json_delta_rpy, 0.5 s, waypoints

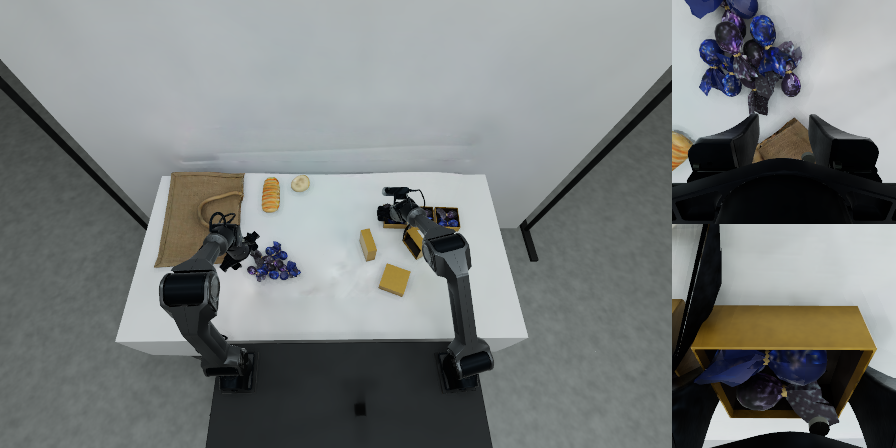R 538 -189 19, 44 -2 -90, 3 100 -1, 85. L 326 319 115, 13 3 -99, -77 64 -8, 47. Camera -116 29 1141, 48 0 -88, 0 -100 0

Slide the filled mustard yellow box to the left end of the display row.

{"right": {"position": {"x": -2.8, "y": 0.0, "z": 2.2}, "rotation": {"roll": 0.4, "pitch": 0.4, "yaw": 0.0}, "grip": 0.83}, "left": {"position": {"x": 0.0, "y": 0.0, "z": -0.1}, "rotation": {"roll": 0.0, "pitch": 0.1, "yaw": 0.0}, "grip": 0.49}}
